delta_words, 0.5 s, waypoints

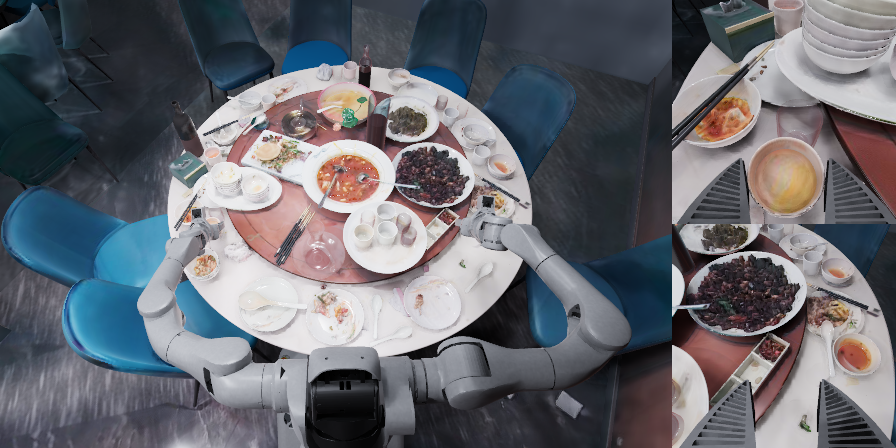R 444 1157 737, 11 80 59, 98 0 -18, 67. L -505 1367 864, -12 74 66, 98 0 17, 80. Camera 1430, 0 84 54, 100 0 0

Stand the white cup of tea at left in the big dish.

R right 0 L right 1 up 48 tipaway 0 close 6
